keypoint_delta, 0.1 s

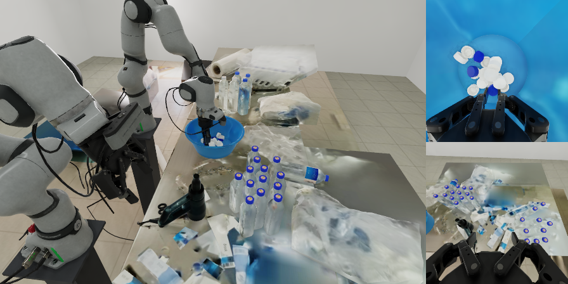R -159 419 398, 48 87 -7, -13 -1 -99, 90. L -38 782 1056, -1 100 -1, 20 -1 -98, 27. Camera 816, 0 59 81, 100 0 0

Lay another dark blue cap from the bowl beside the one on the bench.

L499455503494500527508499475
